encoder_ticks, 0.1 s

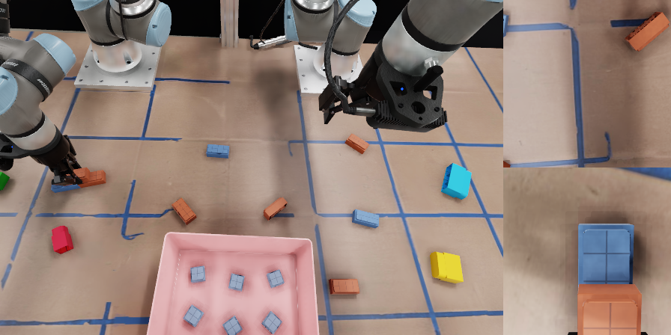R joints 72 -79 128 -141 -90 58, 459 -385 39, 0 0 -100, -97 -24 0, 32. L joints -90 -95 -88 -95 87 3, 487 230 315, -15 -6 -99, -4 -100 6, 88. Camera 812 19 714, -49 6 -87, 2 100 6
2865,1151,3509,449,1024,2707,32,1028,971,1045,962,3037,2085,88

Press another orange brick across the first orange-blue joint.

2864,1159,3510,442,1024,2707,0,1028,971,1045,962,3037,2085,88
